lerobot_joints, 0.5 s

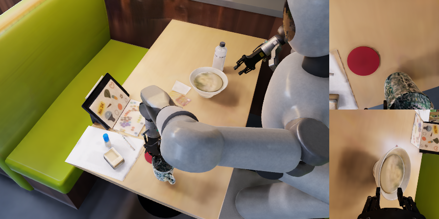R joints -73 29 62 -131 -16 -40 44, 221 -354 171, 60 43 -67, 67 18 72, 35. L joints -109 27 133 -88 -31 34 -66, 412 219 107, -10 19 -98, -97 21 14, 5. Camera 184 667 987, 25 -60 -76, -92 -39 0
{"right_j1.pos": -73.4, "right_j2.pos": 28.8, "right_j3.pos": 61.8, "right_j4.pos": -131.3, "right_j5.pos": -15.7, "right_j6.pos": -40.1, "right_j7.pos": 43.7, "right_grip.pos": 50, "left_j1.pos": -108.8, "left_j2.pos": 26.9, "left_j3.pos": 133.3, "left_j4.pos": -87.5, "left_j5.pos": -30.9, "left_j6.pos": 34.5, "left_j7.pos": -65.6, "left_grip.pos": 8}

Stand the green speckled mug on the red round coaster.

{"right_j1.pos": -73.4, "right_j2.pos": 28.8, "right_j3.pos": 61.8, "right_j4.pos": -131.3, "right_j5.pos": -15.7, "right_j6.pos": -40.1, "right_j7.pos": 43.7, "right_grip.pos": 52, "left_j1.pos": -107.9, "left_j2.pos": 19.0, "left_j3.pos": 131.9, "left_j4.pos": -84.1, "left_j5.pos": -21.6, "left_j6.pos": 18.8, "left_j7.pos": -67.9, "left_grip.pos": 0}
